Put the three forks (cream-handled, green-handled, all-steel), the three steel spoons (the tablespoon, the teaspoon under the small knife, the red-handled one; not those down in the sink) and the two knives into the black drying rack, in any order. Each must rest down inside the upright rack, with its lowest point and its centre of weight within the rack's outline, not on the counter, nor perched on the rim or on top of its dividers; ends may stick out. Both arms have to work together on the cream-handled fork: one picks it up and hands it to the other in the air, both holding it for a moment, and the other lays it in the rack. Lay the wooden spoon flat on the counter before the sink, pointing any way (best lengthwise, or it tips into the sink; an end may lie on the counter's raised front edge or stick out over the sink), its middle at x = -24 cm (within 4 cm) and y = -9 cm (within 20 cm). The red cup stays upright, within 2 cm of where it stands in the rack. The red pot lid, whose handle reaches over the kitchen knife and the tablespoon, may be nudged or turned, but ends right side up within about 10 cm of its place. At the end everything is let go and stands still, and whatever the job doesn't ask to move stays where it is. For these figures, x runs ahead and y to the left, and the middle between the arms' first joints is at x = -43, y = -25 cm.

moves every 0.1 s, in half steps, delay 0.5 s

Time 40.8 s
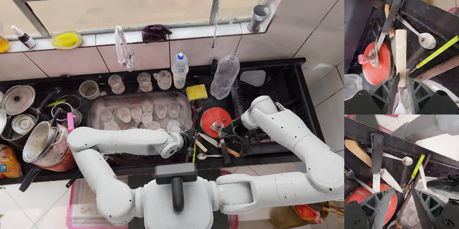C569 R554763319453587483418450471034e609665267 L528775321557578525443560444015e411723304

R503502495 L512496511506506491490
R501502496e491490504 L502496507
Re486486505 L501494502
L501494502
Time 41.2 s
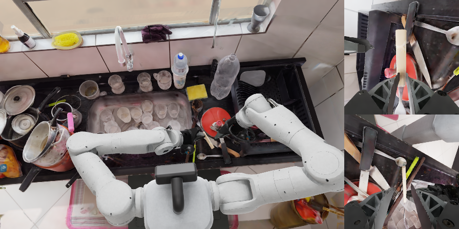C569 R550763319451585479423447465034e608665272 L538773327578557525450581470015e408728301

L501494502
L501492502
L501494502
hold
